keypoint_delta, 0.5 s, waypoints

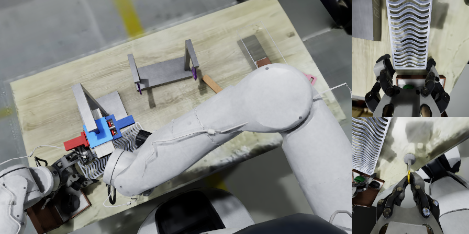R -92 799 28, -1 100 0, 95 1 -30, 6. L -292 886 66, 40 88 27, 55 0 -83, 90. Camera 908, 0 96 26, 100 0 0

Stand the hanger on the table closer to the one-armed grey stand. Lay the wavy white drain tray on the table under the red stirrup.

R501508500504500498492500502 L494508506477500534523500466
